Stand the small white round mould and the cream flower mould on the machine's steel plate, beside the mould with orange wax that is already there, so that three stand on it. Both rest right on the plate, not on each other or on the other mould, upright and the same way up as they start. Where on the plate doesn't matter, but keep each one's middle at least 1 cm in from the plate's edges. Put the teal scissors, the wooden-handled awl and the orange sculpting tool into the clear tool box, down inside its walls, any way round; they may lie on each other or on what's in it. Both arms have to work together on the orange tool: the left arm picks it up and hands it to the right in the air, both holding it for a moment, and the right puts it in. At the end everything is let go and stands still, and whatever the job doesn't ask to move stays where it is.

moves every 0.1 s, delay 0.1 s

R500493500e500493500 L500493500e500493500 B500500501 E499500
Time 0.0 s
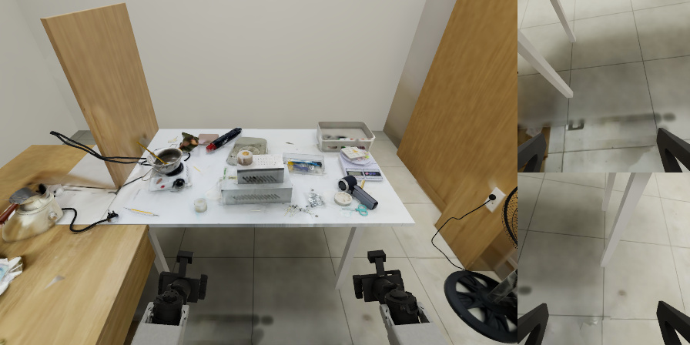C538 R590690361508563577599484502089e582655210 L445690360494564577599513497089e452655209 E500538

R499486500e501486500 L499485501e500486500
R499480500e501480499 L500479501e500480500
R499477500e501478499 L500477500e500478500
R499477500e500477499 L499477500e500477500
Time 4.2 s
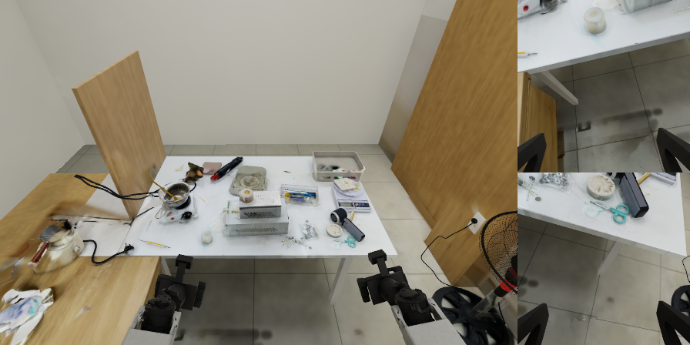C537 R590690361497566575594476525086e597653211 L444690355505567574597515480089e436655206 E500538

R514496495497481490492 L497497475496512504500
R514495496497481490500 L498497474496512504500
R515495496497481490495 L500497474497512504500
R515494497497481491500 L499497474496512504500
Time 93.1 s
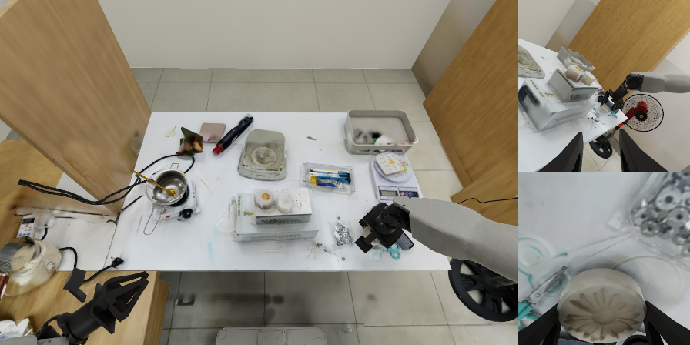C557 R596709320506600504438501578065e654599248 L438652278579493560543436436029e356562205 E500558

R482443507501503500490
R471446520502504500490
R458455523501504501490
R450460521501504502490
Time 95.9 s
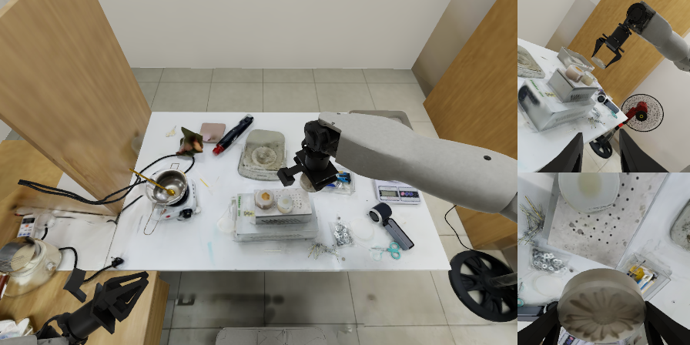C557 R538660344506600503457500590065e626595286 L438652278579493560543436436029e356562205 E500558

R500497500
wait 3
R495506498
R489514495
R485521494
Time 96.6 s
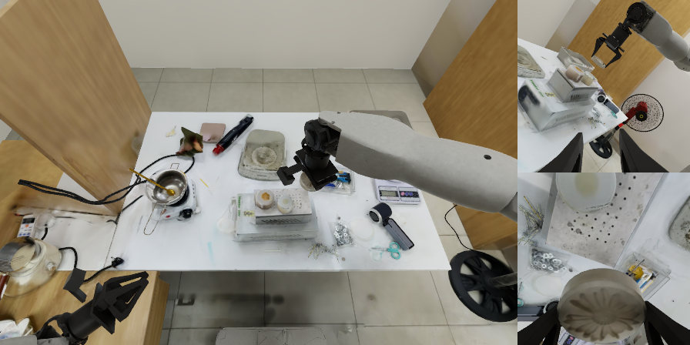C557 R537660345506600504458499591065e625596287 L438652278579493560543436436029e356562205 E500558

R485524493
R490521493
R496517496
R498514499e496501501
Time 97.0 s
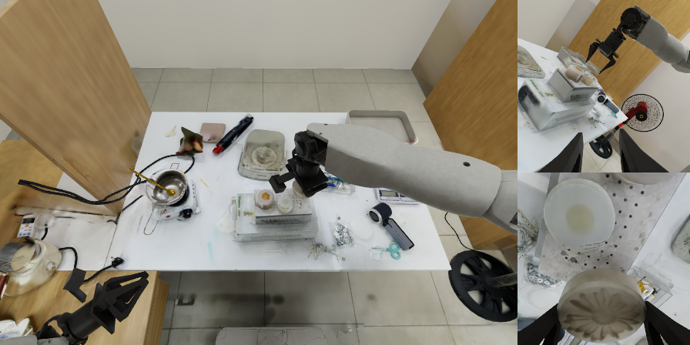C557 R533669343506600502457500590065e622599287 L438652278579493560543436436029e356562205 E500558

R499513500e497500501
R499508499
R498505500
R498506500
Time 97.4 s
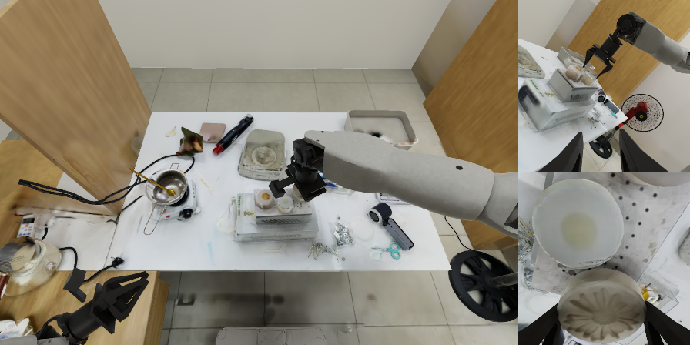C557 R533673343506600503457500590065e622600287 L438652278579493560543436436029e356562205 E500558

R499507499
R499505499
R498506498
R498506498
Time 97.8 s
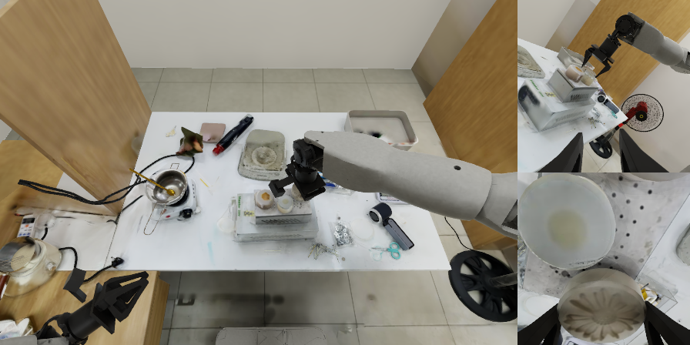C557 R533674344506600504458499591065e621600287 L438652278579493560543436436029e356562205 E500558

R498504498500500500520
R499502498500500500520
R499501499500499500514
R499501499
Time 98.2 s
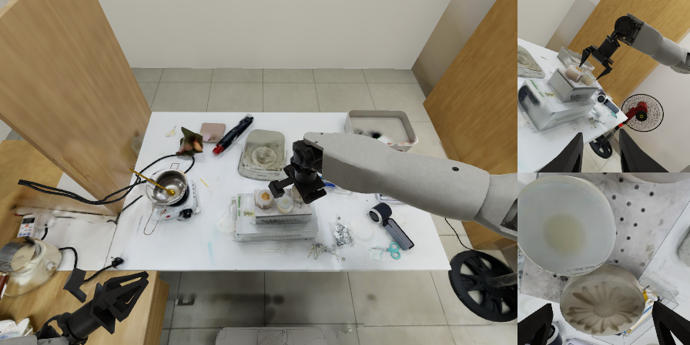C557 R533675344506600504458499591083e621601286 L438652278579493560543436436029e356562205 E500558

R499501499
R499501499
hold
hold
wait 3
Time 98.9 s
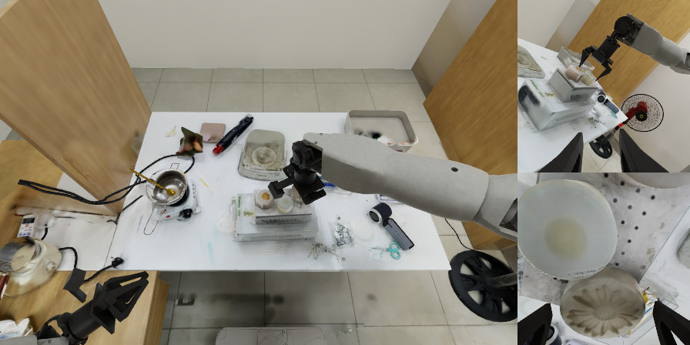C557 R533675343506600503457499590083e621600286 L438652278579493560543436436029e356562205 E500558

hold
R500485500
R500471500
R511469493501496499500
R524471491503493499500
R529480490502493498500
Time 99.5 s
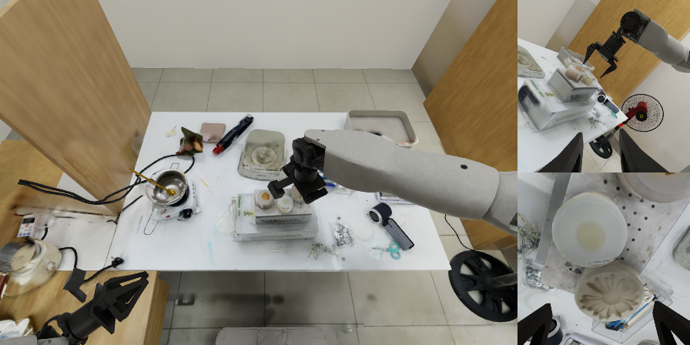C557 R534666341505600506451498587083e625597286 L438652278579493560543436436029e356562205 E500558

R532495486501493498494
R533505484501491498494
R534509479501490498500
R526507485501494498500
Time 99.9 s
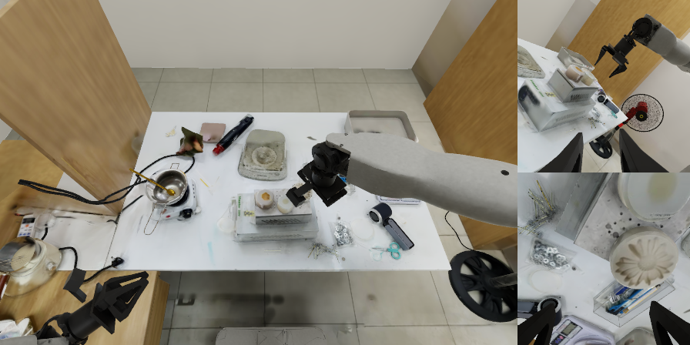C557 R546666335507599508440498580077e635593280 L438652278579493560543436436029e356562205 E500558

R525505486501494498500
R527505485502491499500
R533507480502490499500
R528506485501495498500
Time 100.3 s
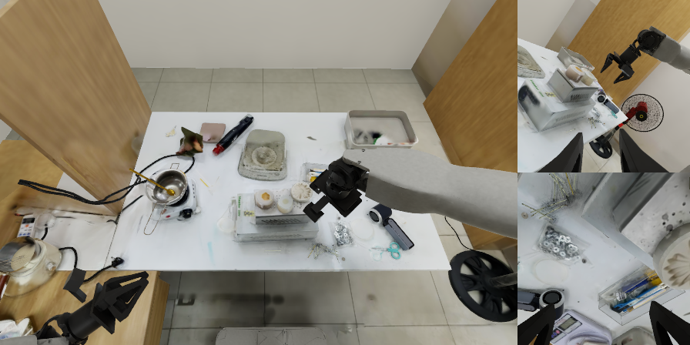C557 R555669330507599513431496572077e643590273 L438652278579493560543436436029e356562205 E500558

R527507485500494498492
R526506484502491499492
R532506480502490498495
R528506484500495497500e517497475
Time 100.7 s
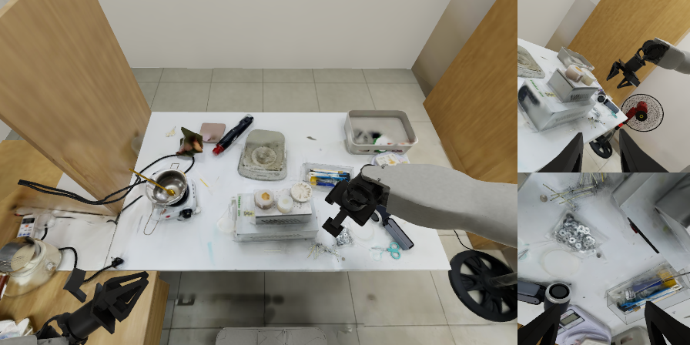C557 R565672324508598516423496563069e651588265 L438652278579493560543436436029e356562205 E500558

R526506486500494498495e515498474
R526507483502491499495
R534511475501490498500
R528507483500495498500
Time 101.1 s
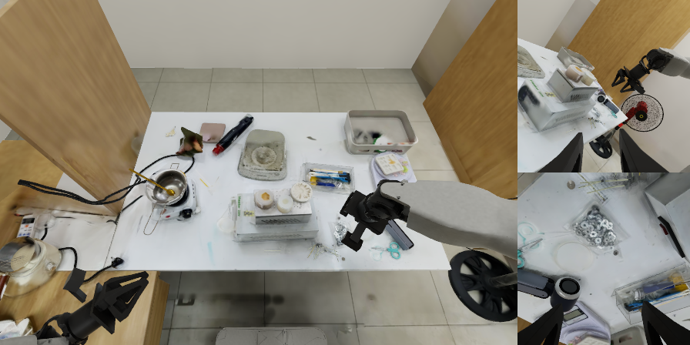C557 R575675318508598520415496553064e657586256 L438652278579493560543436436029e356562205 E500558

R526505485500495498500
R526504486502491499500e514491471
R533507479502489498500e517488464
R528509480500494498500
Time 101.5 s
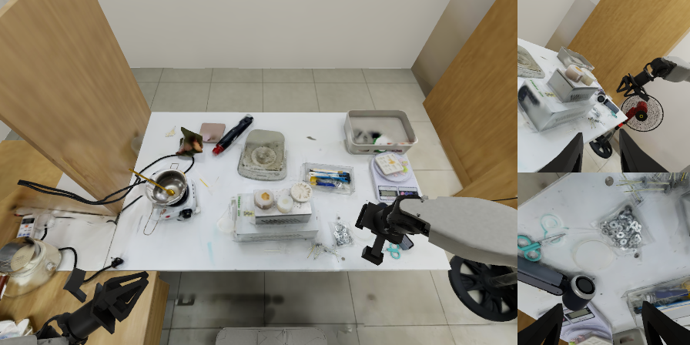C557 R584677315506597524410495542064e663582247 L438652278579493560543436436029e356562205 E500558

R528510478499495498492
R526507482501492499492
R533506481502490498495
R528503487501495497500
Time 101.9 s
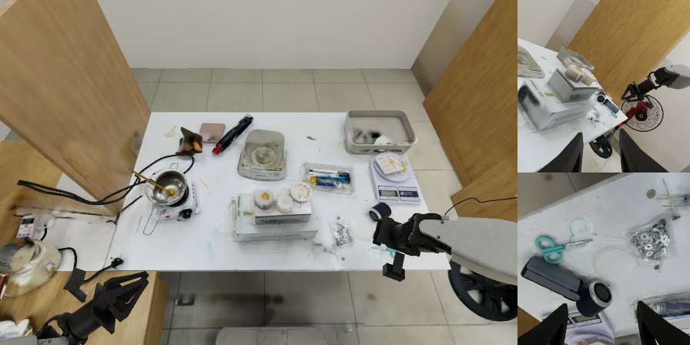C557 R594681308505596526405497532056e667578238 L438652278579493560543436436029e356562205 E500558

R526506483500494498500
R525506484502491499500e508487475
R531507482502491498500e508485472
R530508480500494497500
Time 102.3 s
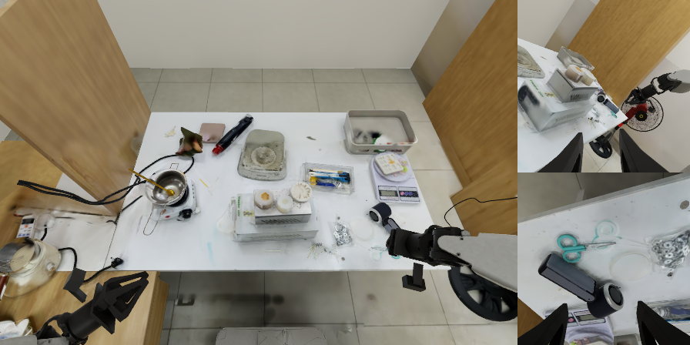C557 R602683304504595530402498521056e670573230 L438652278579493560543436436029e356562205 E500558

R521514484499497498494
R514514494500498499494
R508513501
R506510501500499499500
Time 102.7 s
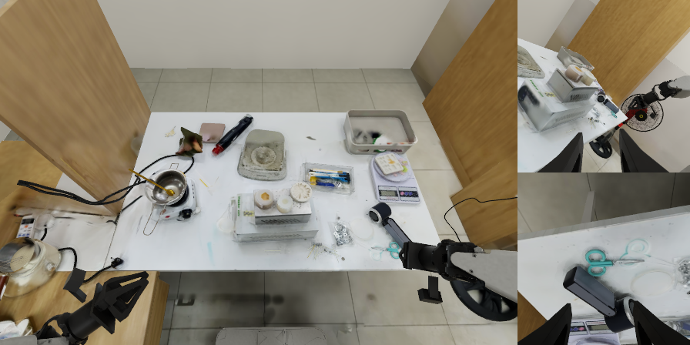C557 R609689300505595529401500517050e671572226 L438652278579493560543436436029e356562205 E500558

R504508500500498499500
R502507498
R504507498
R504506499
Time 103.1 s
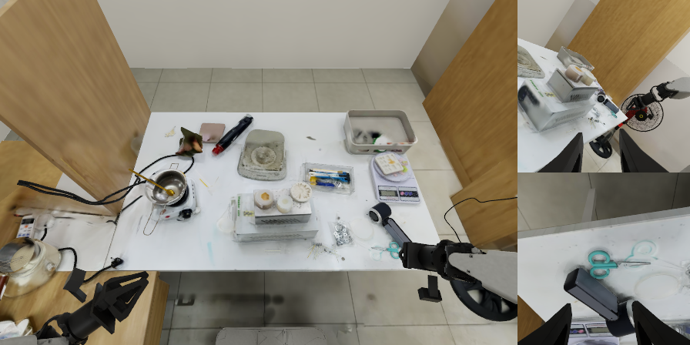C557 R611692300505595530401500515050e671573226 L438652278579493560543436436029e356562205 E500558

R504506500500499500500
R502506499
R502503499
hold
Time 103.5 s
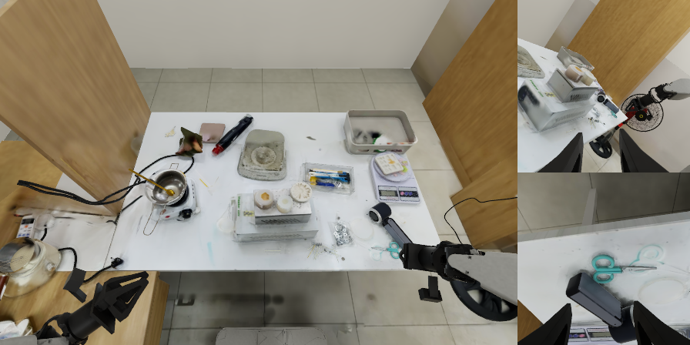C557 R612695300505595530401500514050e671573227 L438652278579493560543436436029e356562205 E500558

hold
hold
R500508503
R501517506
R501524507500499500500
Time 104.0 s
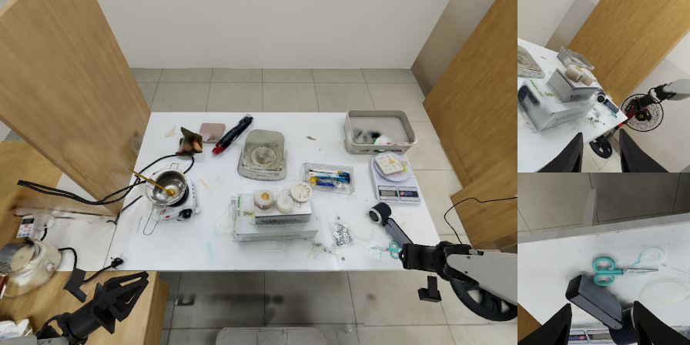C557 R612698301505595530401500514050e670575228 L438652278579493560543436436029e356562205 E500558

R499523507
R499520506
R499512504
R499509503e496510499
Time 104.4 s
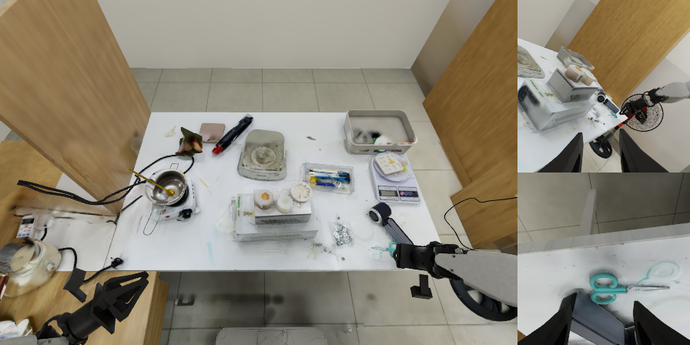C557 R612706303504595529401500513050e668581231 L438652278579493560543436436029e356562205 E500558

R501509503e497509498
R501511500
R500511497
R499506501
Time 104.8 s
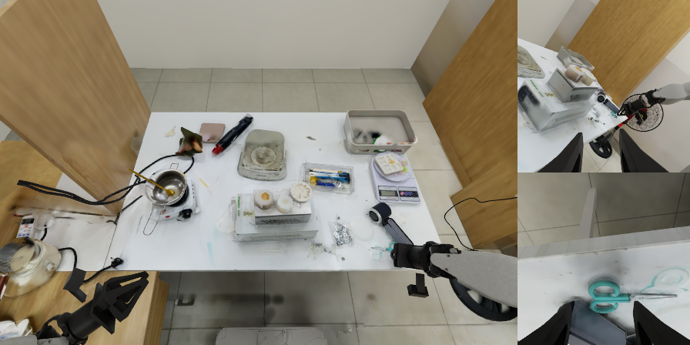C557 R612709304504595530401500513050e667584231 L438652278579493560543436436029e356562205 E500558

R500504503
R500505502
R500506502
R500505501
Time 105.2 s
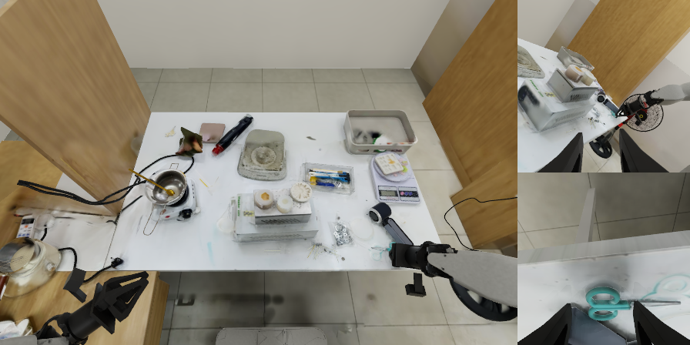C557 R612711305504595530401500513050e666585232 L438652278579493560543436436029e356562205 E500558

hold
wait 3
R500501500
R500503500
R500504500
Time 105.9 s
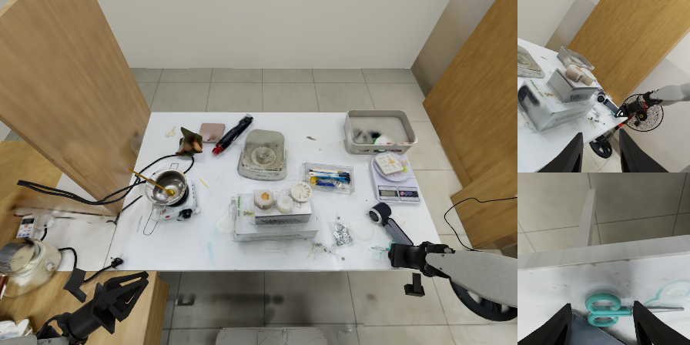C557 R612713305504595530401500513050e665586232 L438652278579493560543436436029e356562205 E500558

R499505500
R499504500
R500504501
R500502500501500500469
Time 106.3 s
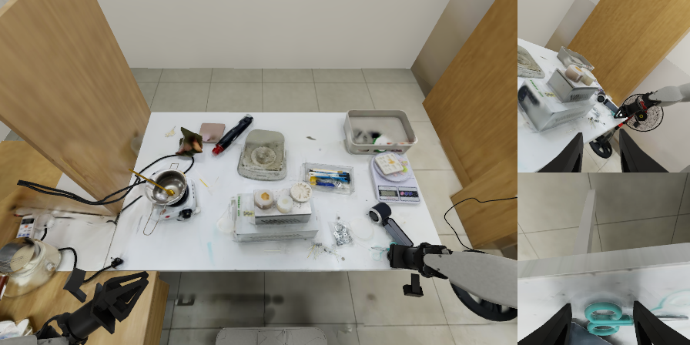C557 R612714305504595529401500513050e665587233 L438652278579493560543436436029e356562205 E500558

R499501500501500500469
R501501499500500500482
R501501498499500500492
R501501498499500500492
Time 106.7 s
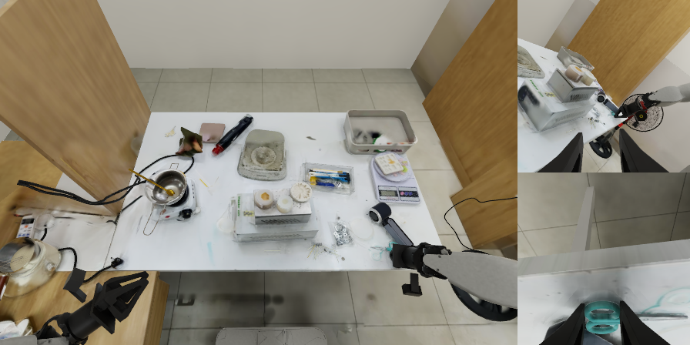C557 R612714306504595531401500513028e665586232 L438652278579493560543436436029e356562205 E500558

R501501498499500500492
R500496497
R499490496
R498471495
R496455496
R496446501
R495443512
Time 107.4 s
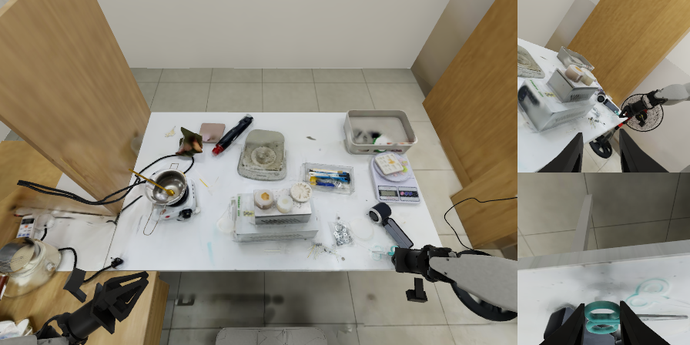C557 R609703301503596528401500512028e668581230 L438652278579493560543436436029e356562205 E500558

R496463511
R499484505
R502497500
R501499498
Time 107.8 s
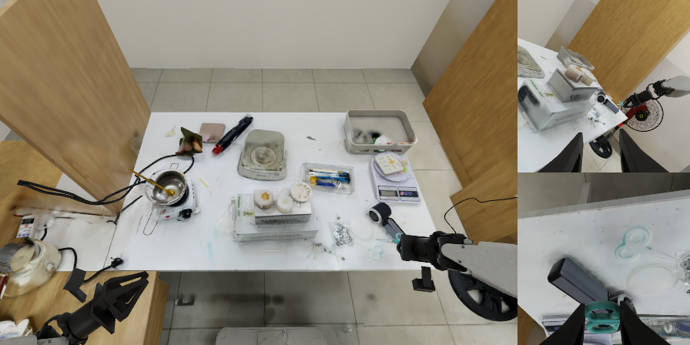C557 R608693306503595531401499512028e670576229 L438652278579493560543436436029e356562205 E500558

hold
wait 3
R494496512
R487494525500501499490
R479492535
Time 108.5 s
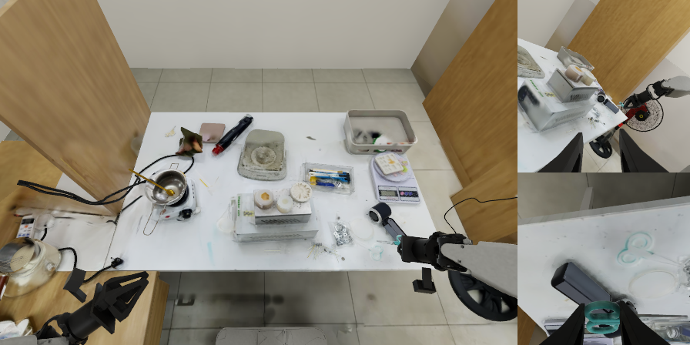C557 R608694306505596527401502514028e669578231 L438652278580493560543436436029e356562205 E500558

R474488542502501502490
R476488540
R485492528
R484492527
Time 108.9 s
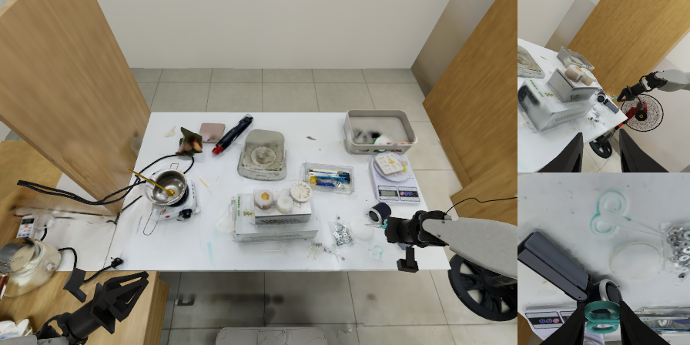C557 R599690320504596529401500515028e665584238 L438652278579493560543436436029e356562205 E500558

R482491531
R480489538502501500490
R482489531
R482491528
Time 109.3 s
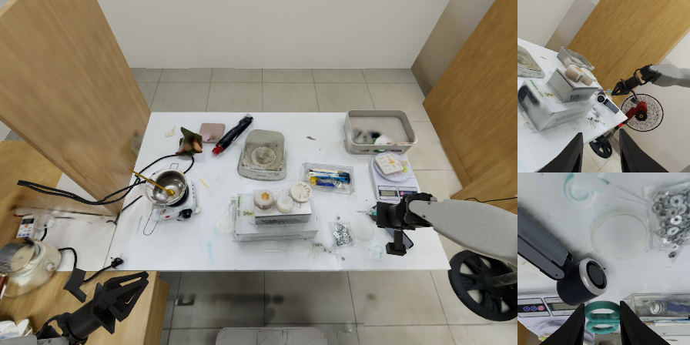C557 R593688330504595530401500515028e660588245 L438652278579493560543436436029e356562205 E500558

R482492530500501500490
R481491535
R480488530e486513517
R481488530e485512516
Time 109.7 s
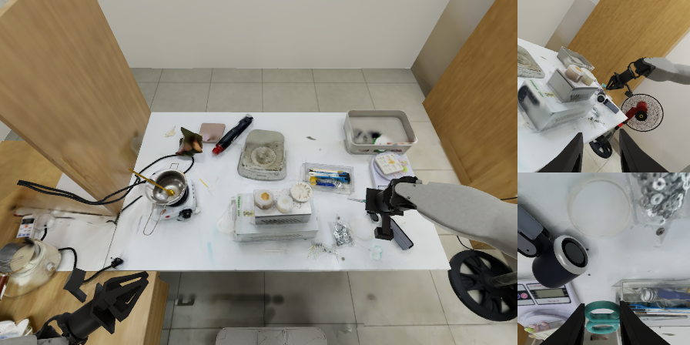C557 R587685341505596529401500516028e655593253 L438652278579493560543436436029e356562205 E500558

R483491531501501501490
R482497530
R481493524
R480489529501501501490
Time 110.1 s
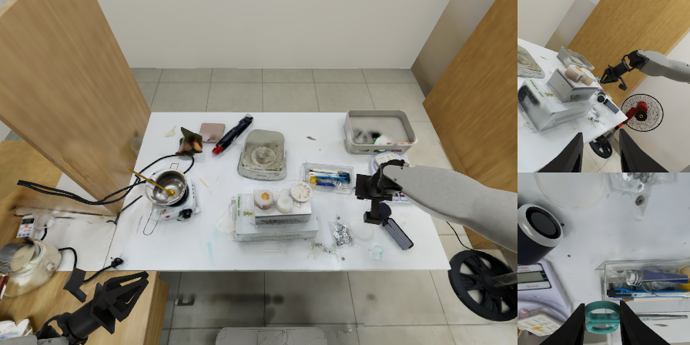C557 R581685350505596528402500517028e649597259 L438652278579493560543436436029e356562205 E500558

R482488533
R481488538
R481489528
R480489528502501501490
